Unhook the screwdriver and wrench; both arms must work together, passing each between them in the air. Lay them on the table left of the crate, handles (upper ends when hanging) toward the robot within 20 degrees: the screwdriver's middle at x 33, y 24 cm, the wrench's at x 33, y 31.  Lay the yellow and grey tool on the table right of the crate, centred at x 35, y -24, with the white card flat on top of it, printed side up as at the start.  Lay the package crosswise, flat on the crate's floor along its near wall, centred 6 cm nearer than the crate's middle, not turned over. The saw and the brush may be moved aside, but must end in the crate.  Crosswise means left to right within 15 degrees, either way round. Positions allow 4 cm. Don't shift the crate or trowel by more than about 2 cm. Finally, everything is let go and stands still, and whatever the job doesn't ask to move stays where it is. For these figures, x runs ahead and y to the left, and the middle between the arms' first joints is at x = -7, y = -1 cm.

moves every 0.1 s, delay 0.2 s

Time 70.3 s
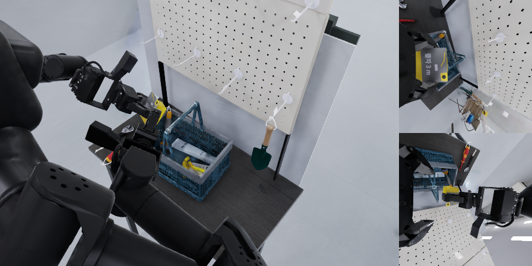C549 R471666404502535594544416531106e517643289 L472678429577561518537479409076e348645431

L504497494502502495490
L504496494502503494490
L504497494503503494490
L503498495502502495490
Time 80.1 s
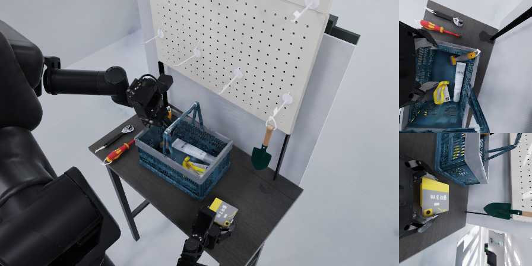C549 R524746375549538579585500447084e487667274 L472716439515597517590493458083e381650431

hold
hold
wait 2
R500500499500500500522 L500500500500500500460
R500499499500500500522 L500500500500499500460
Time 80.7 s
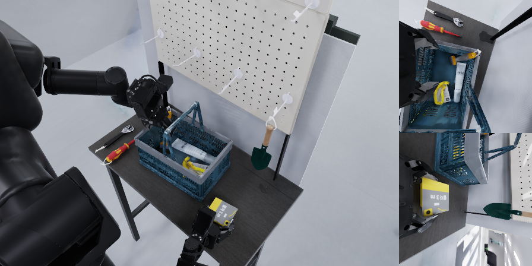C549 R524746375548538579585500448084e487667274 L472716439515597517590493458083e381650431

R494495489500500500520 L500500500500499500460
R488491479499500500507 L500500500500500500477
R487483480498504506500 L500500500500500500489e500494505
R489475487497508511500 Le500492506
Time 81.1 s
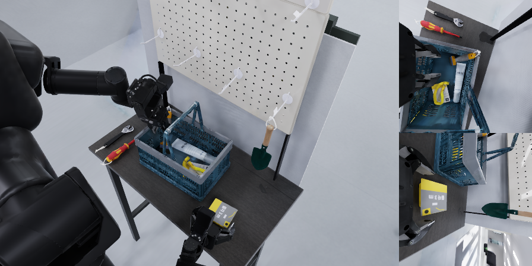C549 R523744372549538579585500447106e488664271 L472716440515597517591493458035e381649431

R494469499498510513500 L500499502
R497470505497511514500
R499469508497511514500
R501469508498511513500
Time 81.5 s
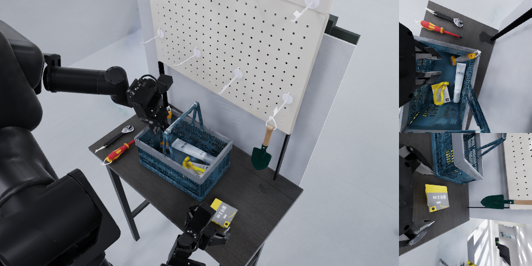C549 R520733369552553567573513433106e493657262 L472716440515597517591493458033e381648432

R502468509498511513500
R502469509498511513500 Le500492506
R503467509498511513500 Le500491506
R503469508497511513500 L499499502
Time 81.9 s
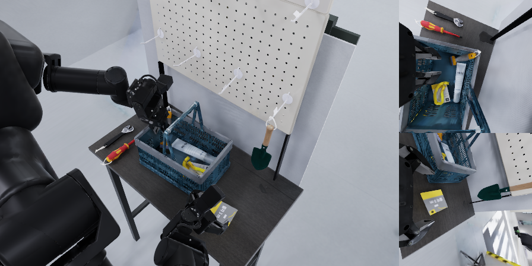C549 R520723372550565557559522423106e497654262 L472716439515598516591493458033e381647432

R503468509498511513500 L500504503503498500500
R503468510498511513500 L500509505507496501500
R501472513498511513500 L500512503509496501500
R501475516498511512500e498513522 L500514501509496501500
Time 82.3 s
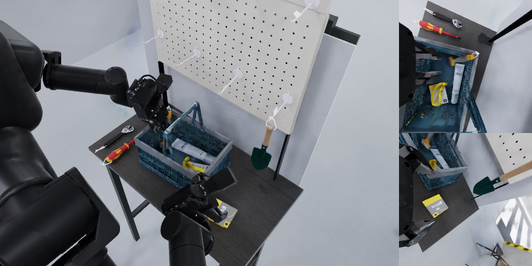C549 R520710375543579544537529412106e500655267 L472717442514596525592497462033e382647432

R497484523498511513500e495519532 L500514503510495502500
R496490530498511514500 L500514503510495502500e511502496
R494498534497511513500 L500516503509496501500e511501496
R494501536497511512500 L500516507510496501500
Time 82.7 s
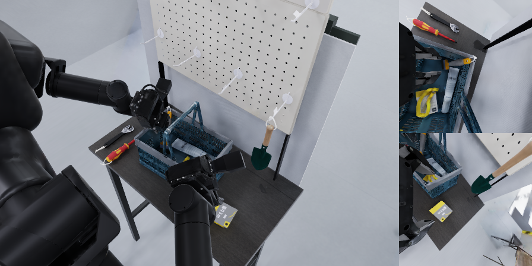C549 R518705383534587535519530407106e499659277 L472722444510592538595503468033e384650430

R493503526498507508500 L501512505506497501500
R494503525499507508500 L500519504503499501500
R492506529497509511500 L500526510
R493504526498507509500e501499533 L498523507501499501500
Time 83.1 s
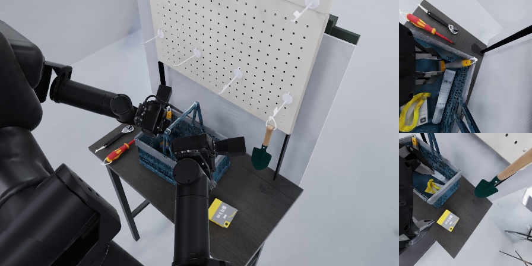C549 R515706396524593528500528404106e496665295 L472729448507588547596507473033e387652427

R494503526498507509500e503495532 L499517506
R493505530497508510500 L502516506
R493503526498506508500 L501513506501500500500
R494508520498505506500 L501509504
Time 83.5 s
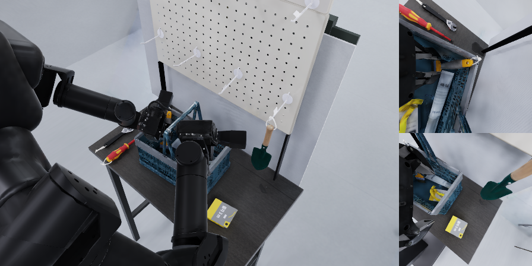C549 R512708407514596523487525404106e495665307 L472736451506588548596507474033e390653425

R494513518498505506500e504491521 L502507504502500500500
R492512518498504505500e507489520 L502506505
R497509513498502502500 L502505503
R496507510499501502500 L501503503
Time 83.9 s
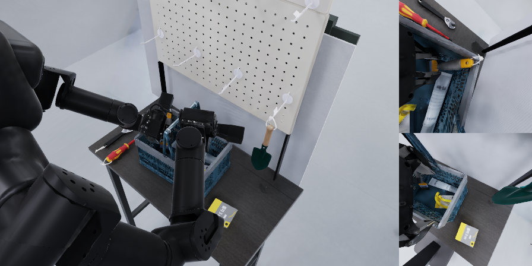C549 R510712414508598520478522405106e494663317 L472739452506587549596508474033e392654424

R497508505 L502503503
R497508504e508493503 L502503503
R497508503e511491503 L502503503
R501506502 L502502504501500500500
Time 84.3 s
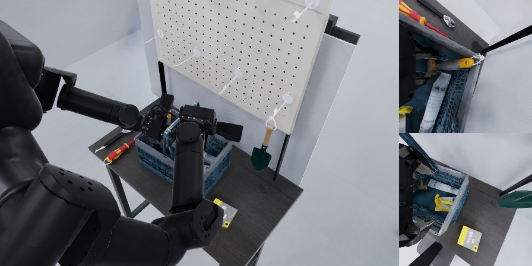C549 R508715418505598520476521405106e495661321 L472740453506587549596508475033e393654423

R499507502 L501503504
R497507502 L503502503
R497506502e506494503 L502501504502501500500
R499504501e508494501 L502500503
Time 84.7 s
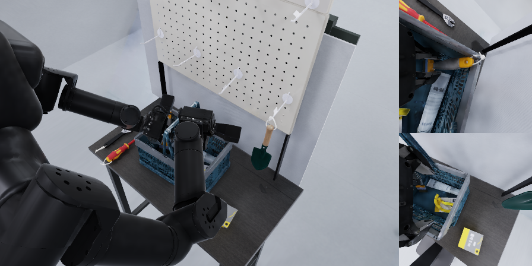C549 R507717419506598520477521405106e497659323 L472742454505586550596509475032e394654422

R503501499 L502499501
L502499501
R500501498 L502499502
L502499502
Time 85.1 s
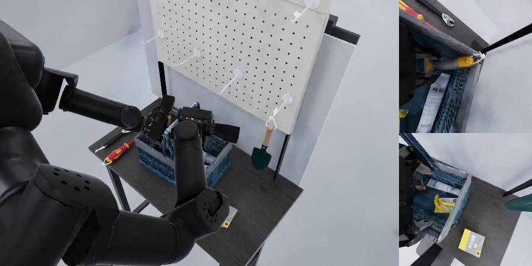C549 R507718420506598520477521405106e498658323 L472742455505586551596509475032e394654422

L501499501
hold
hold
hold
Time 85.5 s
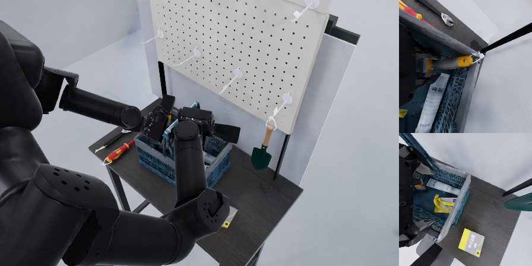C549 R507718419507598520477521405106e498658323 L473742455505586551596509474032e395654422

R500501500500500500480 L500499500500500500468
R500500500500500500480 L500500500500500500468
R500500500500500500484 L499499500500500500479
L498500501500499500481
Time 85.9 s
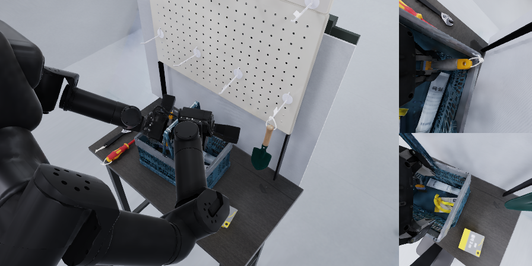C549 R507718419506598520477521405090e498658323 L473741455506586551596509474020e395654422

L499500500500500500481
L498500501500500501481
hold
R501510500499500501500 L498498498498501502490
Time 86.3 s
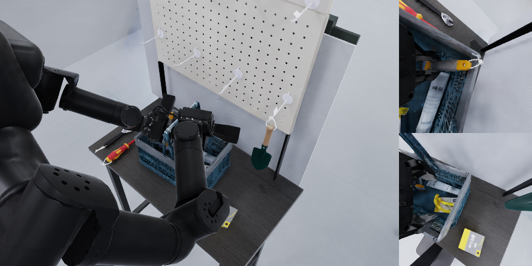C549 R507718419506598520477521405086e498658323 L473741455506586551596509474020e394654423

R502519501498500501500 L497495495496502503490
R502525501497501501500 L496496494495503504490
R502526501497500501500 L495499494494504505490
R501527500497500500500e498495512 L494501493494504506490
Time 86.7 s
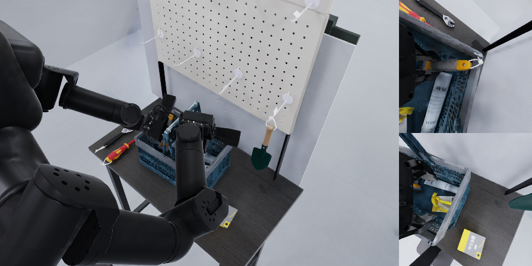C549 R508725419505598517476518405086e497658325 L472740452503588547595512471020e394653424

R501527499497500500500e497495513 L494500494494504506490
R500526498496500500500 L494501494494504505490
R498526497496500501500 L495501494494504505490
R498523497 L494502494494504505490
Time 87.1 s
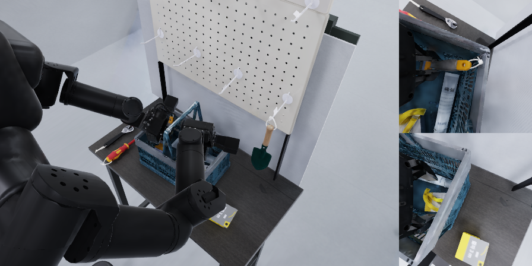C549 R507736419504599512476513404086e494657330 L469741448499593538592516464020e395651425

R499519497498500500500 L495502494495503505490
R500515498 L496503493495503505490
R500511501 L495503492495504505490
R501509501 L495503493495504505490
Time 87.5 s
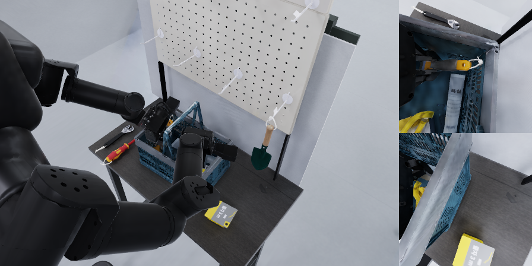C549 R506745417503600509476510403086e491657334 L467743446493595530589520458020e397649425

R500508501 L495504493495504505490
R500508501 L499507497496503503490
R500506501 L501509500
R500505501 L501509502
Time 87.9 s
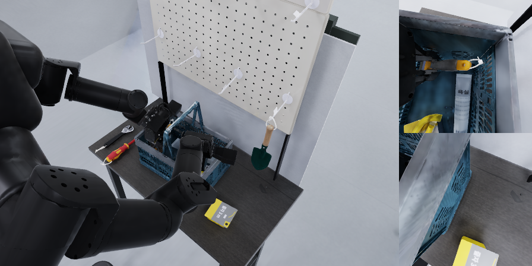C549 R506749417503600509476510403086e489656336 L465745444489597524585521452020e400649424

R501502501e503495504 L501505500
R501502501e504495504 L501505500
R504502501 L501506500
R502503501 L501507501
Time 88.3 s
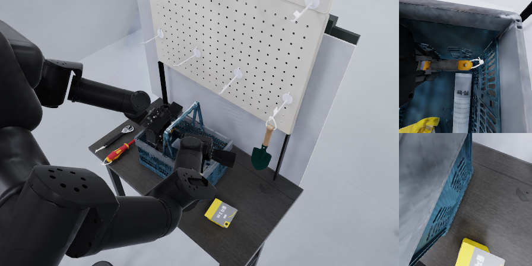C549 R506750417503600510476510403086e488656338 L465747444489597523585521452020e403649423

R500503502 L502507501
R501502501 L501505501
L501502499
hold
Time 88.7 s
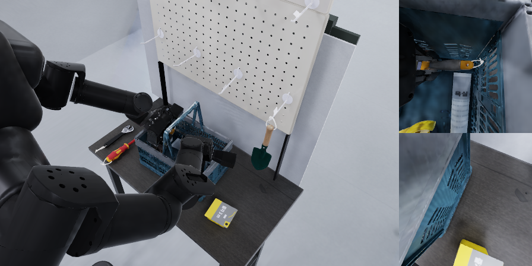C549 R506752417503600509476510403086e488655339 L466750445489597524585521452020e405649421

hold
hold
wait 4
R500500501500500500460 L500502501499499501490
R500500501500500500460 L500503501499497501490
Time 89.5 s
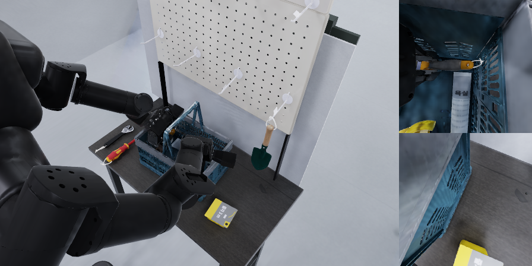C549 R506752417503599509476510403081e488655339 L466750445489597523585522452020e407649420

R500500500500500500460 L501502501499496501490
R500500500500500500460 L501502500499496501490
R500500500500500500460 L502501500
R500500500500500500460 L502500500
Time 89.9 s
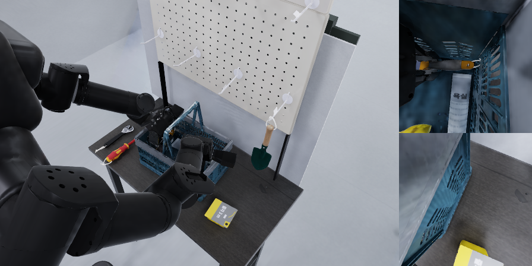C549 R507752417503599509476510403073e487655339 L465751445486597522586523455020e409649418

L502499500
hold
hold
hold
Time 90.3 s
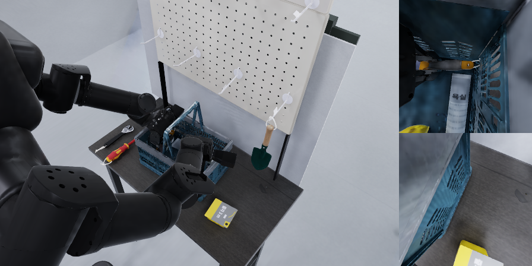C549 R507752417503599509476510403073e488655339 L466751445486597521587523456020e410648418

hold
R500498500 L501499500499500499514
R500497500 L500498499499500499509
R500496500 L501488498500500500507
R500496501 L502478497
R500495501 L512478501502503494500
R501495501 L520482507503506489500
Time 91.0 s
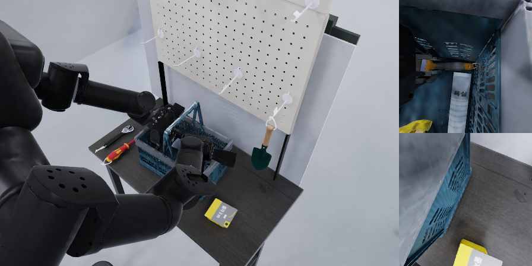C549 R506751417503600509476510403073e488655338 L467747443486597521586523455028e407648420

R501495501 L524485510504508487500
R501495501 L526486511505509486500
R500495501 L525491513507509485500
R501496501 L521496513507507486500
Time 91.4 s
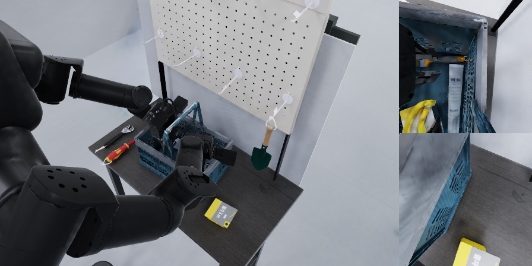C549 R507749417503600509476510403073e490655337 L477740446506596526584509446028e402646425

R501497501e505496501 L511500509504504492500
R501497501e506495501 L507504507503502494500
R503496502 L508506509504502493500
R501496502 L506507508504502494500
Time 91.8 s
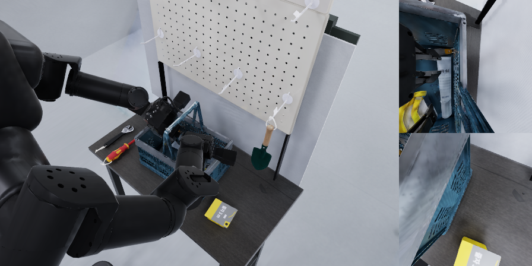C549 R506748417503600509476509403073e491655337 L485738451524592532580500441028e399646427

R500497502 L504506507503501495500
R501498501 L503505505502500496500
R501497501 L502505504502500497500
R501497501 L503505503502501497500
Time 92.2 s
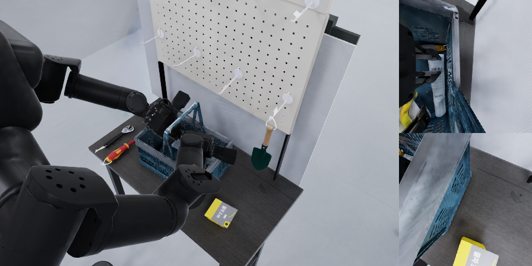C549 R507748417503599509476510403073e492654337 L488740454532588536579496439028e399647426

R501497501 L505504503502501496500
R501496501 L504504503502501496500
R501497501 L501504501
R501498502 L499503499
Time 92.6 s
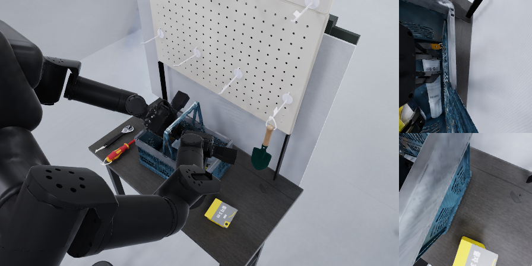C549 R507747417503600509476510403073e492654336 L490741456537585538578493438028e399648425

R501498502 L499502499
R501498502
R500499501
R500499501
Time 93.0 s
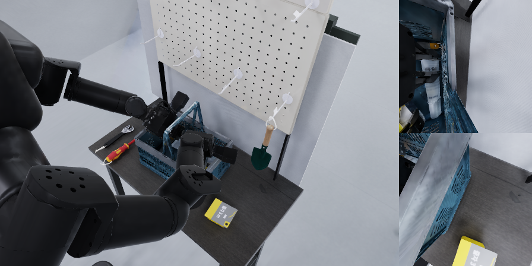C549 R507747418503600509476510403073e492654336 L490741456537584538578493438028e399649425

hold
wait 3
R499487502501501500490 L500500500500500500472
R499475504502501499490 L500500500500500500472
R499468506504501499490 L500500500500500500483
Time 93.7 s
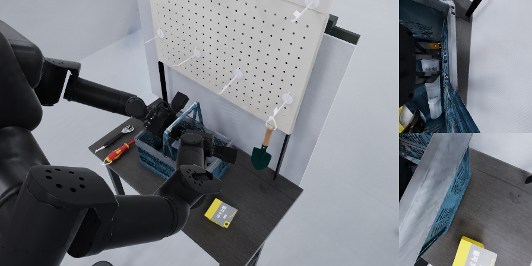C549 R507745418504599509476510404073e493654335 L490741456537584538578493438018e399649425

R498466505504501499490
R499477503
R500476502502501500490
R502469501502501500490
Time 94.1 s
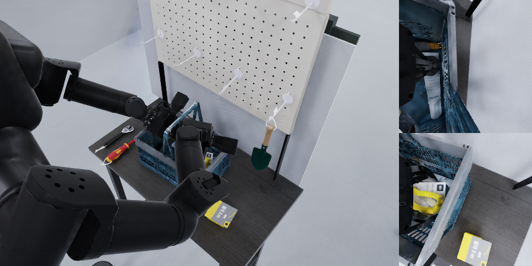C549 R506732420505599514474514404073e499653330 L490741456537584538578493438000e399649425

R503472503503501499490
R503472503503501499490
R502468501503501499490
R504471503503501499490
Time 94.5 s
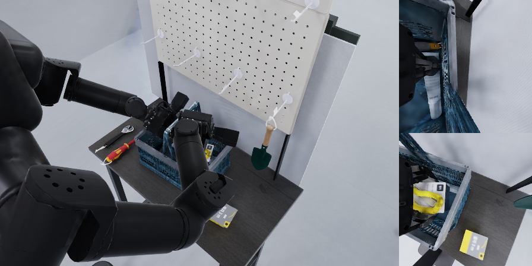C549 R507722420506599516473517405073e502651328 L490741456537584538578493438000e399649425

R505473497503499500490
R509470489502497499490
R509478491e518486488
R510490485500494500490e519486483
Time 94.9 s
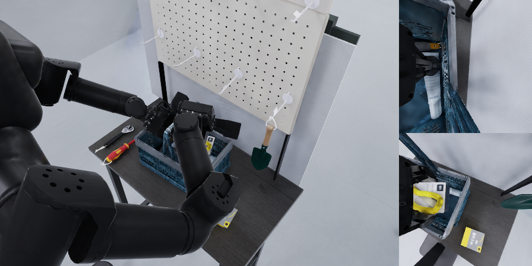C549 R509710418507598519474520405073e507649323 L490741456537584538578493438000e399649425

R515499473499489499490
R518501474499492499490
R513501475498492500490
R513500472498489500490
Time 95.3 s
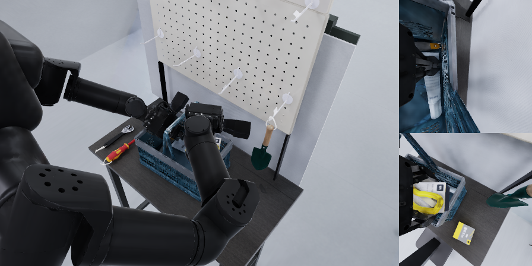C549 R514707409505598519487519403073e515644313 L490741456537584538578493438000e399649425

R516500475499492500490
R515500476499492500490 L500505500
R515500472498489500490e513483477 L501511501
R516500475498492499490e511484481 L500511500
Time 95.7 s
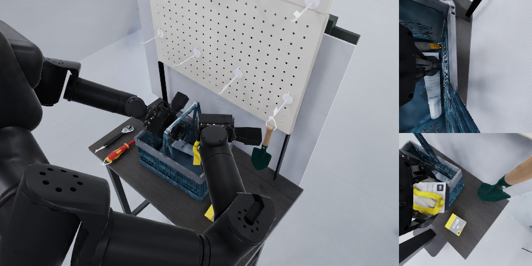C549 R519707401502598518499518402073e519640305 L490742456538584538578493438000e399649425

R516499475499492499490 L500508498
R514500472499489500490 L500506498
R516501474498492500490 L500505498
R515504475498492500490 L499505499
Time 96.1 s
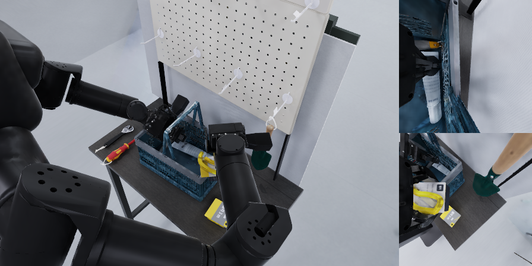C549 R525707389500599516514515402073e522635298 L490746455538584538578493438000e401650423

R515507471498489500490 L499506497
R514506475498493499490 L498506496
R506517486498495500490 L498506494
R498530492498493500490 L498507492
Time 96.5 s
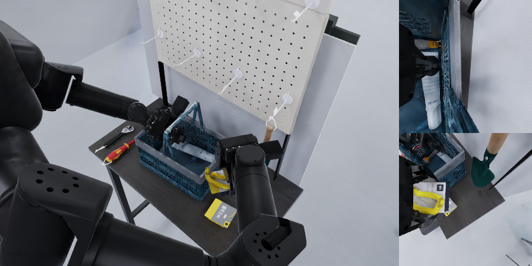C549 R531709379499599513526513404073e524632292 L491746456538584539578493438000e402651422

R497529492498494500490 L498508491
R495529493498495501490 L497507489498502500500
R495533496499495501490 L496507486497503500500
R493530495498496501490 L495508488497502501500
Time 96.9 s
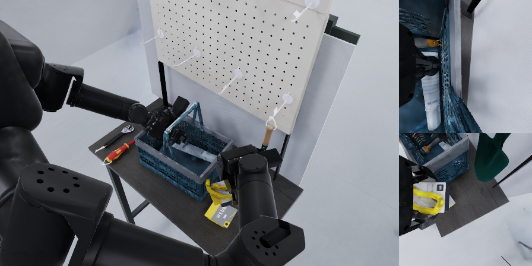C549 R530720378498599512535512407073e523634294 L492746455540583539578492438000e401651421

R495529495498498500490 L495508489498502501500
R496528498499498500490 L495507488497502501500
R495528497 L495507487497502501500
R497516497 L494508491
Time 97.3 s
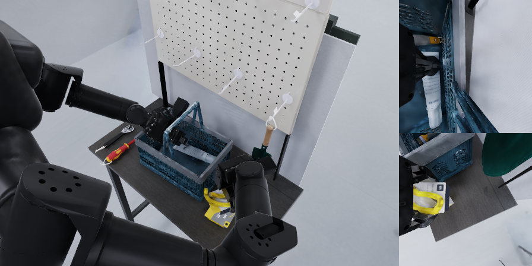C549 R528730377498599510539510409073e521637297 L492746453541583537577490436000e401651422

R498513497 L494508491498501501500
R499514499 L494507490
R498516498 L494507489498502501500
R498513498 L495508490498502501500
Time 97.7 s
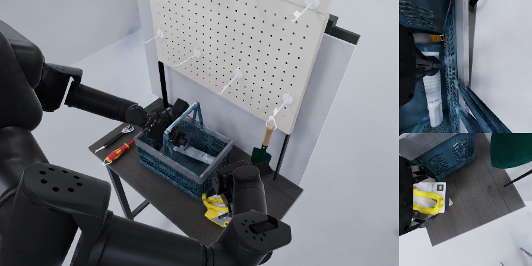C549 R527736377497599510539510409073e520640300 L492746451542583536576489436000e400651422

R499511498 L495507492
R499507498 L494507492
R499507497 L494507491497501501500
R499509497 L494507490497501500500
